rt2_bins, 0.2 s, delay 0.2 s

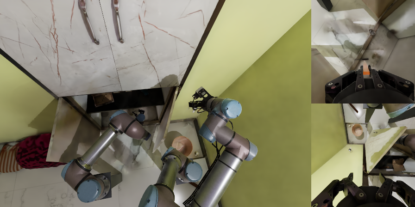R 380 -366 613, 49 1 -87, -2 100 0, 87. L 576 -21 -234, 25 7 -97, 82 52 25, 20. Camera 75 6 1399, 38 -14 -92, -16 -98 9

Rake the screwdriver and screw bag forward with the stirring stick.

0 128 128 128 128 128 128 0 126 134 128 134 130 122 255
